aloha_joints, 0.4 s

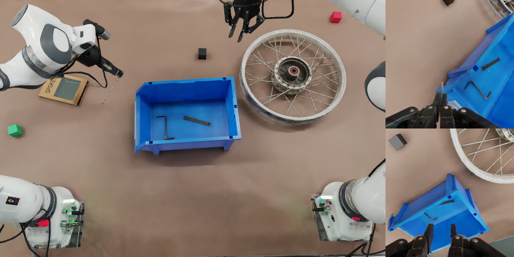R joints 21 25 7 -77 21 88 59, 497 -137 323, -40 24 -88, -52 -86 0, 26. L joints -12 -4 -10 -141 -47 142 54, 443 272 194, -2 -50 -87, -63 -66 40, 2. Camera -81 4 1065, 33 1 -94, -1 -100 -1
[-0.213, -0.078, -0.174, -2.456, -0.826, 2.487, 0.949, 0.02, 0.372, 0.429, 0.130, -1.352, 0.369, 1.538, 1.027, 0.30]

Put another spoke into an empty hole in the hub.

[-0.214, -0.100, -0.169, -2.410, -1.152, 2.333, 0.426, 0.00, 0.432, 0.452, 0.149, -1.315, 0.438, 1.603, 1.229, 0.31]
